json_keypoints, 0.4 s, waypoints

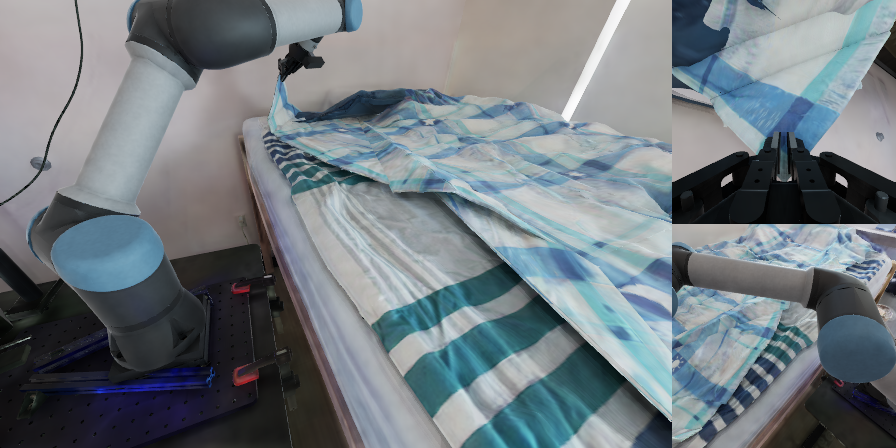R 743 -402 384, 58 45 -67, -61 79 0, 6. Camera -380 -212 466, 77 -29 -57, -34 -94 1
{"arm": {"points": [672.7, -456.0, 464.4, 750.7, -411.9, 383.6, 734.7, -391.2, 383.6]}}

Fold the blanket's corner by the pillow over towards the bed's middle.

{"arm": {"points": [629.6, -541.3, 401.5, 706.2, -494.6, 321.1, 693.8, -478.6, 321.1]}}
